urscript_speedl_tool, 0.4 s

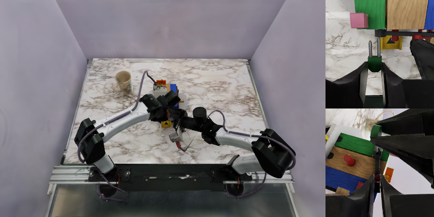R 45 797 435, -87 31 39, -33 -94 1, 10. L -13 804 409, 1 86 51, 100 -1 0, 21. Camera 951, 1 87 50, 100 -1 0

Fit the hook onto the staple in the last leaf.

speedl(in_tool([-0.001, -0.001, 0.000, 0.00, 0.00, 0.00]), a=5) # right
rq_move(255) # right
speedl(in_tool([0.013, 0.001, 0.006, 0.00, 0.00, 0.00]), a=5) # left
rq_move(255) # left
